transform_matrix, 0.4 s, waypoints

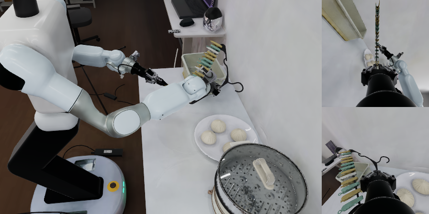R 759 82 188, 64 59 -49, 47 -81 -35, 6. L 484 110 202, 81 -53 -24, 2 -39 92, 12. Camera 357 -862 974, 8 72 -69, 99 -11 0
right matrix: 0.603 0.472 0.643 0.759 0.009 -0.810 0.586 0.082 0.797 -0.348 -0.493 0.188; gripper: 0.006
left matrix: 0.581 0.019 0.814 0.484 0.755 -0.385 -0.530 0.110 0.303 0.923 -0.238 0.202; gripper: 0.012

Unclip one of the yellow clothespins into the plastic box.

right matrix: 0.604 0.471 0.643 0.759 0.009 -0.811 0.585 0.082 0.797 -0.348 -0.493 0.188; gripper: 0.000
left matrix: 0.582 0.019 0.813 0.496 0.754 -0.389 -0.530 0.161 0.307 0.921 -0.240 0.211; gripper: 0.000
